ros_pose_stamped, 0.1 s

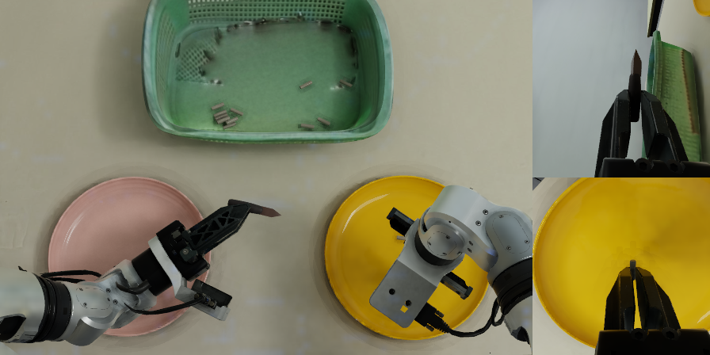R 261 -169 41, -12 9 -99, 49 87 2, 4. L 293 33 106, 65 -76 9, 11 -3 -99, 11. Camera 81 -18 927, 30 3 -95, 11 -99 0
right_pose: {position: {x: 0.2606, y: -0.1690, z: 0.0410}, orientation: {x: -0.252, y: -0.965, z: -0.028, w: 0.069}}
right_gripper: {position: 0.0038}
left_pose: {position: {x: 0.2934, y: 0.0335, z: 0.1064}, orientation: {x: -0.213, y: 0.640, z: -0.684, w: 0.277}}
left_gripper: {position: 0.0107}

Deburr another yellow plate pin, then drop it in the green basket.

right_pose: {position: {x: 0.2702, y: -0.1340, z: 0.0626}, orientation: {x: -0.367, y: -0.921, z: -0.126, w: 0.036}}
right_gripper: {position: 0.0000}
left_pose: {position: {x: 0.2934, y: 0.0335, z: 0.1062}, orientation: {x: -0.213, y: 0.640, z: -0.684, w: 0.278}}
left_gripper: {position: 0.0000}
